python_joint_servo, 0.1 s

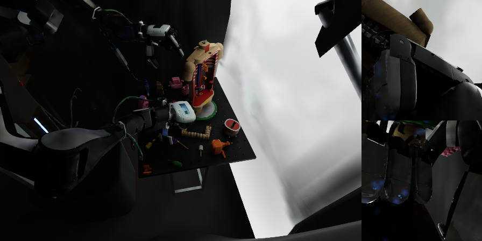R joints -33 -70 57 -120 -36 82, 437 -47 32, -13 86 -49, -99 -14 1, 9, tips 52 95 71, 53 61 76, 28 80 14, 41 79 -2, 54 79 -14. L joints 29 -37 46 -15 -38 63, 457 138 209, 8 -84 -54, 87 -21 46, 99, tips 32 -139 75, 33 -11 81, 23 -73 15, 37 -72 0, 53 -72 -12. Camera 352 -564 630, 14 64 -76, 97 -23 -2
right.servo_j([-0.570, -1.224, 0.997, -2.100, -0.623, 1.440])
right.gripper.move(0.009)
right.move_thumb(0.052, 0.095, 0.071)
right.move_index(0.053, 0.061, 0.076)
right.move_middle(0.028, 0.080, 0.014)
right.move_ring(0.041, 0.079, -0.002)
right.move_little(0.054, 0.079, -0.014)
left.servo_j([0.504, -0.642, 0.811, -0.254, -0.659, 1.091])
left.gripper.move(0.099)
left.move_thumb(0.032, -0.139, 0.075)
left.move_index(0.033, -0.011, 0.081)
left.move_middle(0.023, -0.073, 0.015)
left.move_ring(0.037, -0.072, 0.000)
left.move_little(0.053, -0.072, -0.012)

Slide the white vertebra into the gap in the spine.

right.servo_j([-0.569, -1.224, 0.997, -2.099, -0.624, 1.437])
right.gripper.move(0.000)
